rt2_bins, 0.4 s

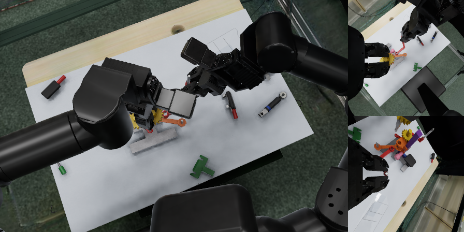R 447 -147 123, 36 35 -86, 69 -72 0, 16. L 373 -12 229, -3 -14 -99, -75 65 -7, 16. Camera 131 40 1046, 25 -12 -96, -39 -92 1

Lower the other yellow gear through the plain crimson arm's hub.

0 128 128 128 128 128 128 255 133 115 119 153 123 112 255
